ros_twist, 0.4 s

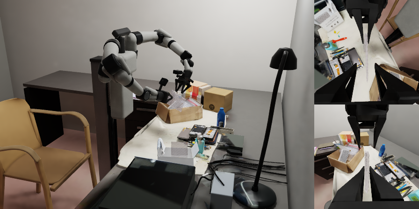R 303 24 251, 42 86 -30, 90 -44 0, 13. L 339 96 275, -26 -51 -82, -89 45 -1, 46. Camera 832 -1654 846, -32 88 -34, 94 34 0

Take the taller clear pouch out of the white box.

right_twist: {linear: {x: 0.002, y: -0.003, z: 0.000}, angular: {x: 0.00, y: -0.01, z: -0.01}}
right_gripper: {position: 0.000}
left_twist: {linear: {x: -0.007, y: -0.017, z: -0.028}, angular: {x: 0.01, y: 0.00, z: -0.01}}
left_gripper: {position: 0.039}
